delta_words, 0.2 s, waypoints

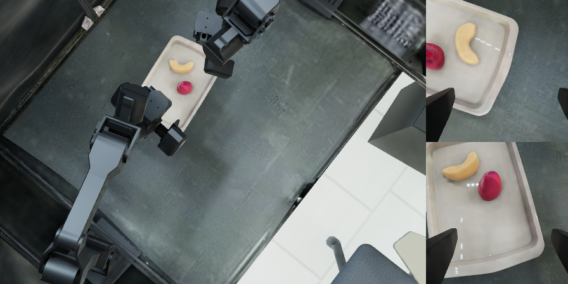R -121 1209 199, 38 82 42, 74 1 -68, 79. L -5 1201 363, -41 91 8, 19 0 98, 86. Camera 1410, 0 99 10, 100 0 0

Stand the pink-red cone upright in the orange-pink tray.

R left 9 up 5 near 20 tipaway 0 open 7 L right 0 tipaway 0 open 1
